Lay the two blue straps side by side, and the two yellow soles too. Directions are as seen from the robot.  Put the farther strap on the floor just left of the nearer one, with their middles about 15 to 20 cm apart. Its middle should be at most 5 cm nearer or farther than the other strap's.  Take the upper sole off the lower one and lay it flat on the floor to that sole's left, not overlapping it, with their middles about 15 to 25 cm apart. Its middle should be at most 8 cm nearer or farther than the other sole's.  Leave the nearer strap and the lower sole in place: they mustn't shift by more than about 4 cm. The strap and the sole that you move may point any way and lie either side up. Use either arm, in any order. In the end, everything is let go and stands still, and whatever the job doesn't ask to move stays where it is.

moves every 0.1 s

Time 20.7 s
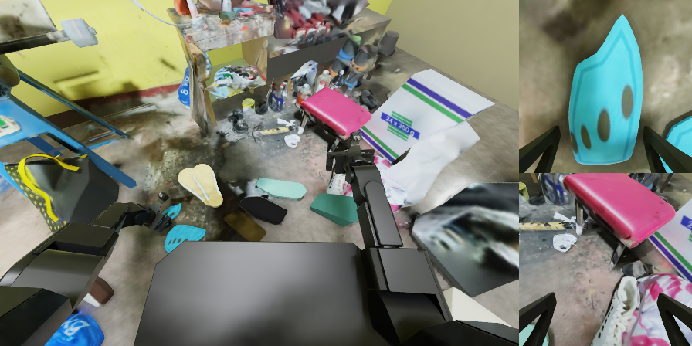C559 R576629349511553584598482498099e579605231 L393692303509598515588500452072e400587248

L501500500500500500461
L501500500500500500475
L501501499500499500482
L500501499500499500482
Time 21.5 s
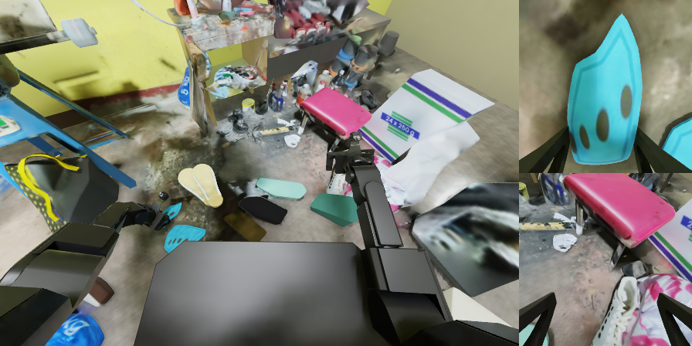C559 R576629349511553584598482498099e579605231 L393691304508599515588500452059e400587248

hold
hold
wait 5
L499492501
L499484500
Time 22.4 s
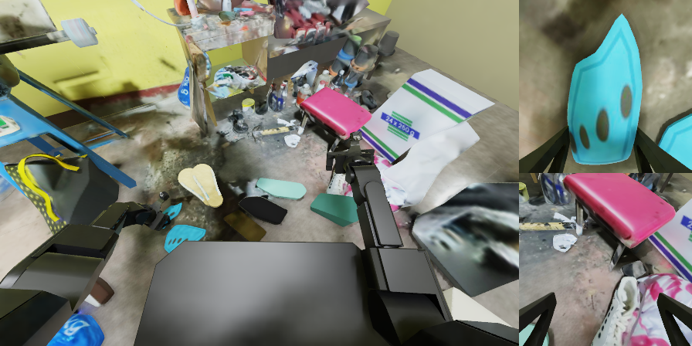C559 R576629349511553584598482498099e579605231 L395690303509599514588499452059e400587246

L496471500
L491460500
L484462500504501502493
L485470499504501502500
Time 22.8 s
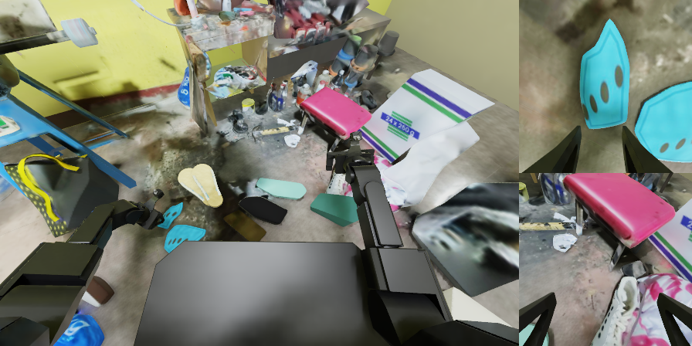C559 R576629349511553584598482498099e579605231 L394679301510598514588498453039e396587234

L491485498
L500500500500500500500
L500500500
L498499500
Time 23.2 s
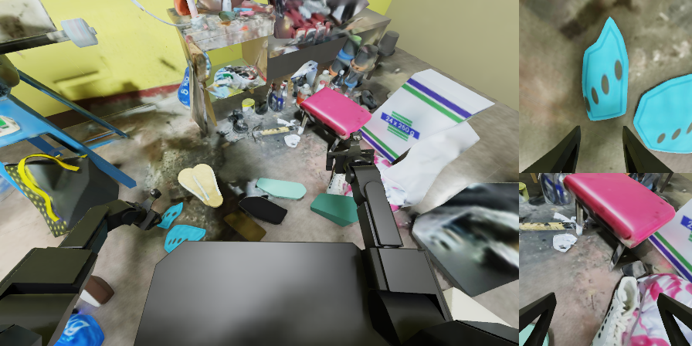C559 R576629349511553584598482498099e579605231 L394677300509598515588499453040e396586231

L498499501
L497499501
L500504505501498501540
L503509508501495501540
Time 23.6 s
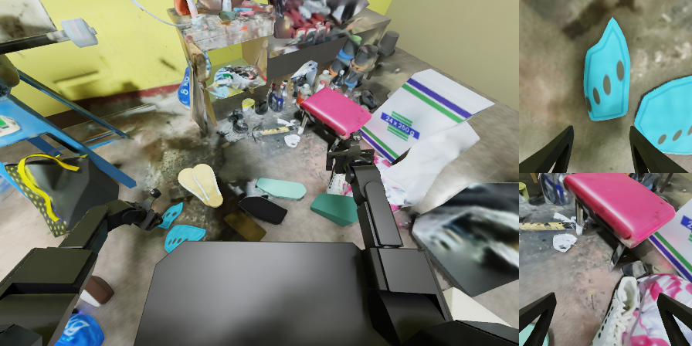C559 R576629349511553584598482498099e579605231 L394678301508598515589499454063e396587232

L508516509501494501527
L510520510500494501507
L506513508500496500500
L501512504
